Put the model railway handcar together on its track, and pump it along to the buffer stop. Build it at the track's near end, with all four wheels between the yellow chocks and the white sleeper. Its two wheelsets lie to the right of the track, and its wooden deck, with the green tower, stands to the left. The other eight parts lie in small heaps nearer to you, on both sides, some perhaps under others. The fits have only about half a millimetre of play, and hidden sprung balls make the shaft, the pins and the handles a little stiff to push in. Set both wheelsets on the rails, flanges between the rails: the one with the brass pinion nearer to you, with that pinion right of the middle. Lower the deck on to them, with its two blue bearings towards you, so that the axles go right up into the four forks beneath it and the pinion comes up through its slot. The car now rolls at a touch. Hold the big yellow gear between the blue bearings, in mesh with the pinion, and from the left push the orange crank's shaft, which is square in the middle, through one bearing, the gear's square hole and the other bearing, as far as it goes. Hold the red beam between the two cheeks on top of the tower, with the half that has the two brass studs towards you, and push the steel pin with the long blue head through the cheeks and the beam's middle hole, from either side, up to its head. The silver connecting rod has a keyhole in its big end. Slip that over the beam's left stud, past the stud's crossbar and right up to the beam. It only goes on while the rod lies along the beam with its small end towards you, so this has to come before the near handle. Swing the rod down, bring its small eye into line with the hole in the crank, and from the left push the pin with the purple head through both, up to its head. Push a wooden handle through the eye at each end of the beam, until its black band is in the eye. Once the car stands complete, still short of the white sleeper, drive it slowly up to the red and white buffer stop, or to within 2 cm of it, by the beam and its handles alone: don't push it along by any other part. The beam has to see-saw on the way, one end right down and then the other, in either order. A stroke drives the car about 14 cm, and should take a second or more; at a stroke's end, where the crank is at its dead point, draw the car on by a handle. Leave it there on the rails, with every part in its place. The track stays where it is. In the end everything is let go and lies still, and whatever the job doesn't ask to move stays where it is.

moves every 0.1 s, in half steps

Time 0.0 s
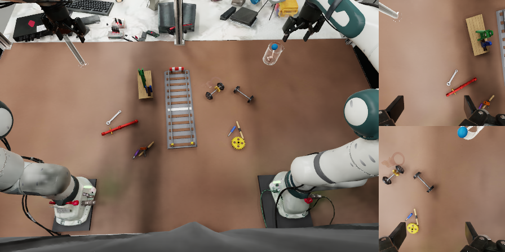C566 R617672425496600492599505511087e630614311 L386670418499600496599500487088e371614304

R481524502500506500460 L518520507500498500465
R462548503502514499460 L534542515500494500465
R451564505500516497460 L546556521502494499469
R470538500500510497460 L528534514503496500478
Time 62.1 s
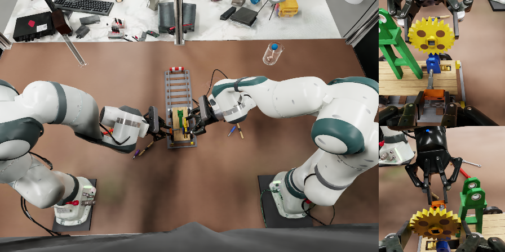C566 R501746358418556486492512599075e603619311 L483756355570571508509501400033e391618305

R496528508480498507490 L513496500479502506490
R496526508488500504490 L511500502479500506490
R493516500 L507502502487500502490
R494514502498500501490 L504502502
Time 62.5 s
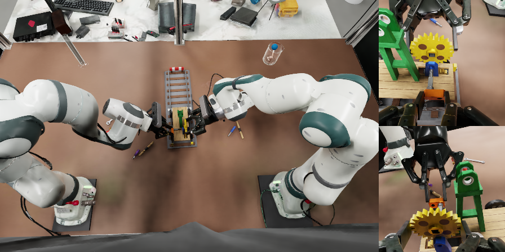C566 R500751358417553481491520598075e599622315 L485756355569573500509491401033e392618306

R495516504
R496520505
R496518505
R498518504
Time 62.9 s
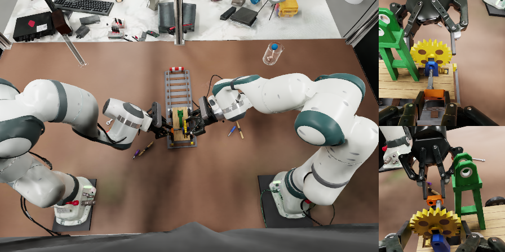C566 R500754359417552481491521597075e598624317 L485756355569573500509491401033e392618306

R500512503
R498510501
R498512501
R498516501
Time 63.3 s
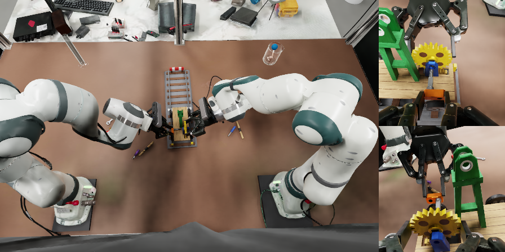C566 R500755358417552481491521597075e597625318 L485756355568573499509490401033e392619307

R498518501
R498510501
R498504501
hold
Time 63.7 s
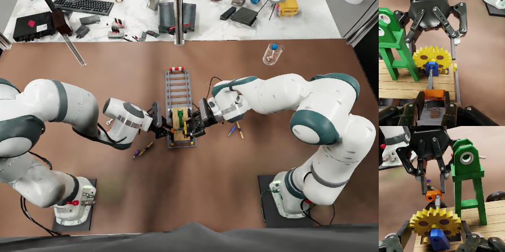C566 R500757358417552481491521597075e596625318 L485756355568573499509490401033e392619307

hold
hold
hold
L507500500
L513500500
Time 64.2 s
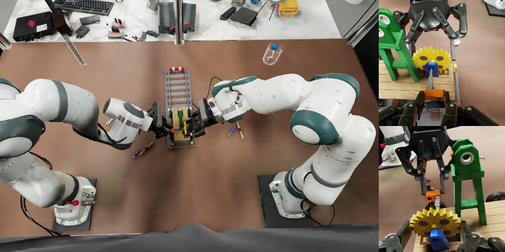C566 R500757358417552481491520598075e595625318 L485756355568573499509490401033e392619307

L518500501
L517500502
L517500502
L516500501
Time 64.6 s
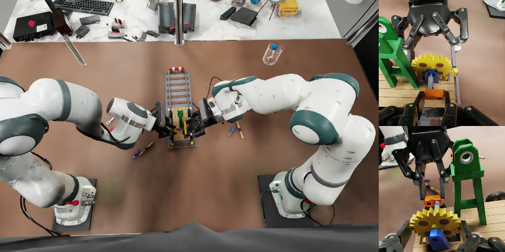C566 R500757358417552482491520598075e595625318 L488756355568573499509490401033e393620308

L517500499
L517500499
L516500501
L517500502
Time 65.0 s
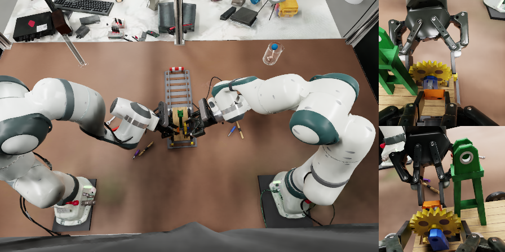C566 R500757358417552482491520598075e595625318 L492756356569573499509490401033e395621309

L514500502
L516500501
L513500500
L511500502
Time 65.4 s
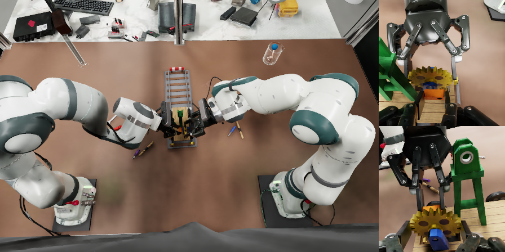C566 R500757359417552482491520598075e595625318 L495756356568573499509490401033e396622310

L510500500
L510500500
L507500500
L504500499
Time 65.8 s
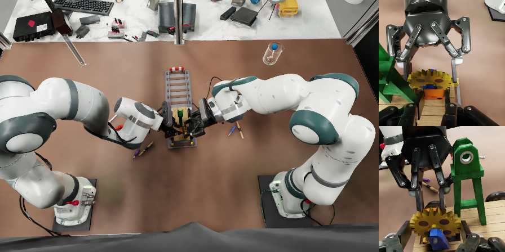C566 R500757359417552482491520598075e595625318 L496756356568573500510491401033e397622311

L504500499
L504500499
L504500499
L504500499
L504500499
L504500499
L504500499
L504500499
L504500499
L504500499
L504500499
L504500499
L504500499
R500500500501500502514 L504500499500500500514
R500500500501500502512 L504500499500500500511
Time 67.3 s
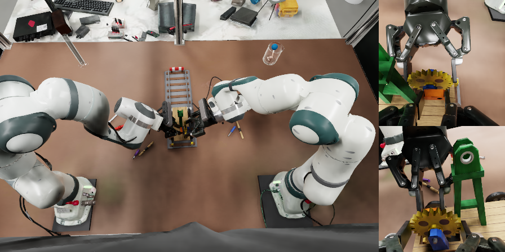C566 R500757358416552481491520598078e595625318 L496756356568573500509491401036e397622311

R500500500498500501512 L504500499500500500511
R504504505499502498507 L498500501500500500505
R505504506 L496500501
R502502503
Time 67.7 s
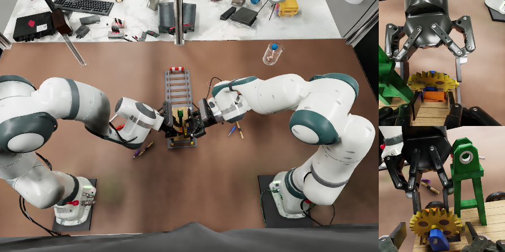C566 R500757358416552482491520597087e595626318 L497756356568573500510491401044e397622311

hold
hold
hold
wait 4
R525480506 L480478500
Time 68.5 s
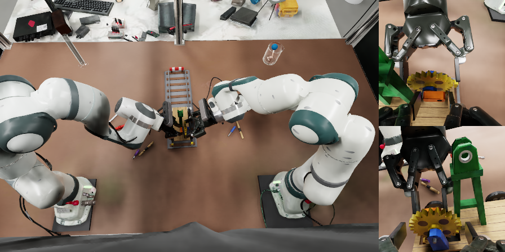C566 R500757359416552482491520598087e596625318 L496755356568573500509491401044e396621309

R550462510 L460454500
R568454511503496498500 L445440497
R568460506506494495500 L445446494
R562488503512488489460 L442470496498498504500
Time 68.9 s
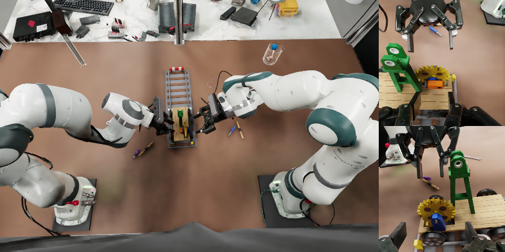C566 R513750362418555482489516598086e605620315 L486745356568573500510491401044e388616299

R564500504515484486460 L434482502499496506500
R540502503510490490460 L454494499
R534506505510490493460 L456504501498498504488
R538516501514484489469 L445516504499494506488
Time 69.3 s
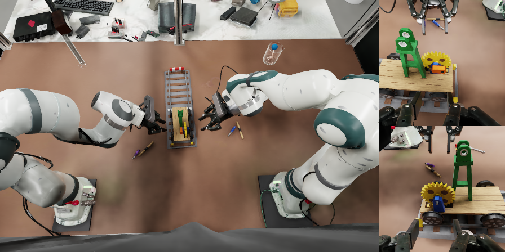C566 R522752363424562480481508598049e609618313 L475744356566575501513491401037e382613293

R548518504515482486479 L429520506500494507491
R546512505513484488489 L433514501500494507500
R545512503513484488500 L438514502499494506500
R548514504514482485500 L430520503499494508500
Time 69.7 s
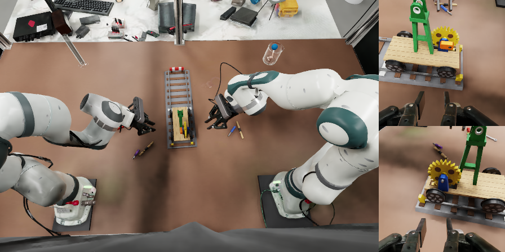C566 R531755364433571478469500595033e610617313 L461748357562579505518491402032e379612290

R549514505512482486500 L428520504500494507500
R548512507512480486500 L432518504500494507500
R548514504512480489500 L432518504499494506500
R546514505510480487500 L430520503500494507500
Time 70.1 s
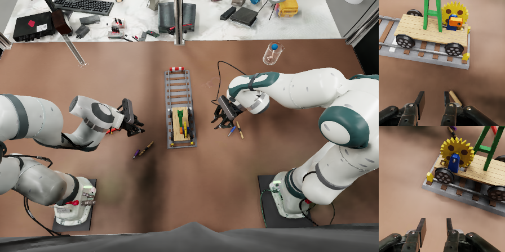C566 R541759365444579476455495589033e612617313 L447752357557582507523492403032e376612287

R548514504510480487500 L428520504500494507500
R548512507510480487500 L431518505500494507500
R546512505509480488500 L431518505500494507500
R549514505509480488500 L431518505502494506500
